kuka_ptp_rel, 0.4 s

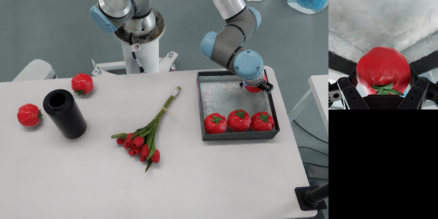R joints 165 -114 -107 -47 121 93, 142 557 73, -49 17 -86, -32 -95 0, 80. Camera 834 496 973, -44 -19 -88, -41 91 1

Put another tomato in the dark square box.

PTP_REL {A1 0.27, A2 -1.73, A3 -0.91, A4 2.81, A5 -0.01, A6 0.32}
GRIP(39.5)
